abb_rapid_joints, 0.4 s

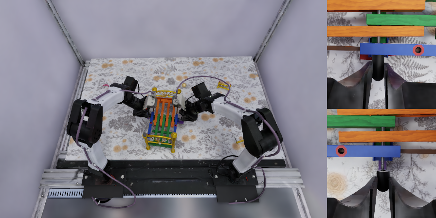R joints 27 95 58 -27 -34 -47, 284 -76 72, 8 67 -74, 99 -13 0, 16. L joints -19 104 70 -45 44 74, 306 109 66, -9 -70 -71, -99 13 0, 15. Camera -180 10 949, 51 2 -86, 0 -100 -2
T_ROB_R: MoveAbsJ [26.9,94.7,58.5,-27.0,-33.7,-47.0], vmax, fine, tool0;
T_ROB_R: g_MoveTo 15.7;
T_ROB_L: MoveAbsJ [-19.0,103.9,69.5,-44.7,43.6,74.0], vmax, fine, tool0;
T_ROB_L: g_MoveTo 14.8;

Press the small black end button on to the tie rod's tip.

T_ROB_R: MoveAbsJ [28.0,95.9,59.2,-26.0,-33.6,-46.3], vmax, fine, tool0;
T_ROB_R: g_MoveTo 0.0;
T_ROB_L: MoveAbsJ [-19.0,103.9,69.5,-44.7,43.6,74.2], vmax, fine, tool0;
T_ROB_L: g_MoveTo 0.0;
